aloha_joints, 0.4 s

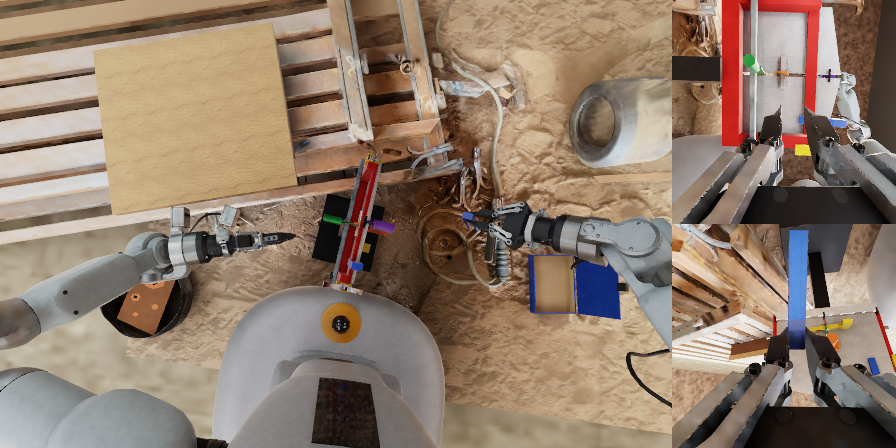R joints 34 7 -90 104 -132 4 46, 377 -232 398, 14 68 -72, -97 24 4, 14. L joints 30 -17 59 -94 -116 21 58, 289 139 375, 26 -96 -6, 1 -6 100, 20. Camera 258 37 1233, 8 1 -100, 13 -99 0
[0.522, -0.291, 1.022, -1.634, -2.029, 0.359, 1.007, 0.21, 0.598, 0.128, -1.578, 1.823, -2.301, 0.077, 0.811, 0.15]

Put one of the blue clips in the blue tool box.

[0.522, -0.291, 1.022, -1.634, -2.029, 0.359, 1.007, 0.22, 0.587, 0.120, -1.602, 1.803, -2.385, 0.126, 0.796, 0.00]
